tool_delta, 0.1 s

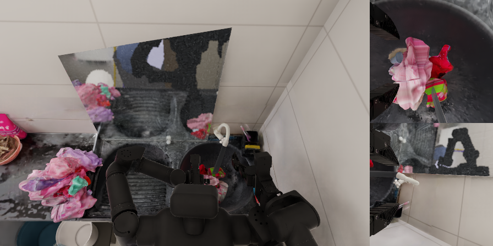R 263 851 386, -8 50 86, 99 -8 13, 73. L 105 1294 402, 15 97 21, 99 -15 -2, 83. Camera 1264, 2 85 53, 100 -2 0

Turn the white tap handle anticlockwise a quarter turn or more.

R484494515500492498499 L510494481499500500499
